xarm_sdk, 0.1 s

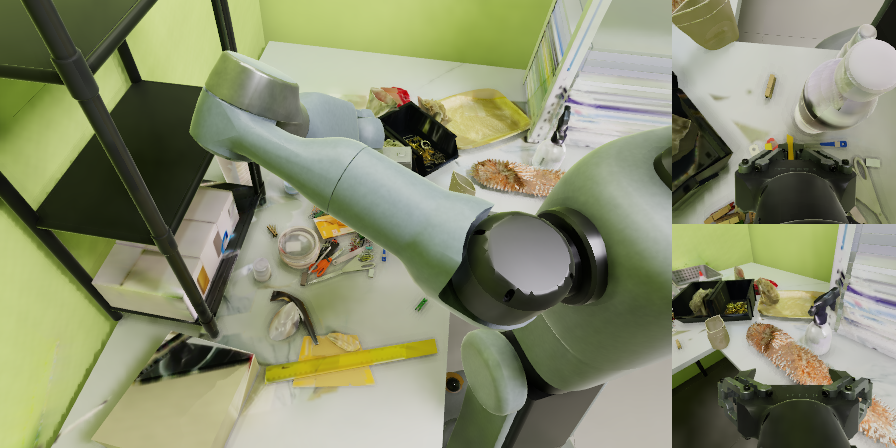R 300 -321 128, 78 24 -57, 27 -96 -4, 103. L 403 150 12, -9 -22 -97, -92 39 0, 8. Camera -179 441 875, 58 -17 -80, -28 -96 0
right.set_servo_cartesian([300.1, -321.4, 128.2, -176.5, -55.0, 13.0])
right.set_gripper_position(850)
left.set_servo_cartesian([403.1, 150.1, 12.2, -179.8, -13.8, -112.9])
left.set_gripper_position(69)

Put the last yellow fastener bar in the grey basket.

left.set_servo_cartesian([405.2, 154.7, 23.6, -179.7, -13.8, -112.9])
left.set_gripper_position(0)
